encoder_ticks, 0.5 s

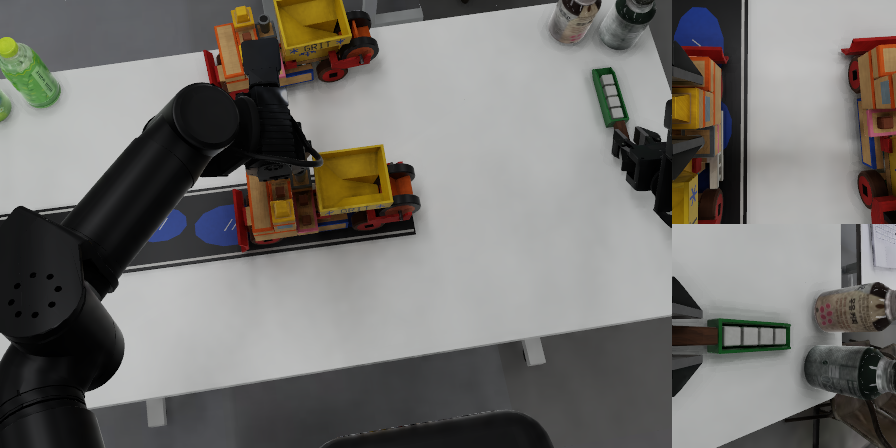R joints -16 -41 16 -62 -41 23 7, 552 -496 34, 77 -2 -64, -2 -100 1, 28. L joints -74 17 -87 -54 139 47 62, 551 69 144, 18 0 -98, -2 -100 -1, 40. Camera 140 51 1113, 30 -5 -95, -16 -99 0
1870,1580,2235,1342,1582,2306,2127,28,1206,2240,1055,1430,3630,2586,2749,40

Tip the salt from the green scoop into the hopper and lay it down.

1805,1619,2261,1443,1615,2274,2152,28,1196,2267,1070,1373,3664,2574,2800,41
